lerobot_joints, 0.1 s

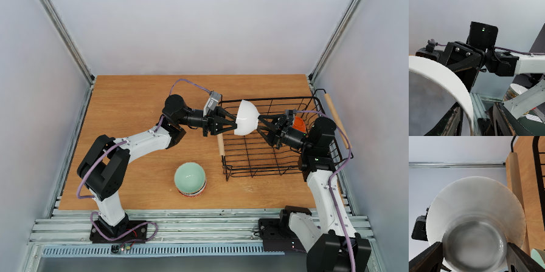R joints -7 53 36 6 -64 81, 278 -189 287, 55 83 -8, -6 -6 -100, 53. L joints -38 103 67 53 65 -36, 258 -99 320, -25 -96 12, -89 28 36, 27. Camera -151 2 941, 51 -1 -86, -1 -100 1
{"right_j1.pos": -7.3, "right_j2.pos": 52.6, "right_j3.pos": 35.9, "right_j4.pos": 6.3, "right_j5.pos": -63.8, "right_j6.pos": 81.1, "right_grip.pos": 57, "left_j1.pos": -38.3, "left_j2.pos": 103.4, "left_j3.pos": 67.2, "left_j4.pos": 53.1, "left_j5.pos": 64.8, "left_j6.pos": -36.3, "left_grip.pos": 30}

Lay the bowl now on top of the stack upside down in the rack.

{"right_j1.pos": -8.3, "right_j2.pos": 52.3, "right_j3.pos": 36.3, "right_j4.pos": 4.6, "right_j5.pos": -64.6, "right_j6.pos": 78.1, "right_grip.pos": 51, "left_j1.pos": -37.6, "left_j2.pos": 103.4, "left_j3.pos": 66.6, "left_j4.pos": 50.8, "left_j5.pos": 65.7, "left_j6.pos": -34.5, "left_grip.pos": 30}
